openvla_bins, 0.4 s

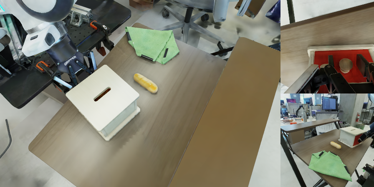R -168 -26 578, 36 71 61, 71 -63 32, 45. Camera 558, 0 -45 -89

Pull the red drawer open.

127 128 128 128 128 128 0
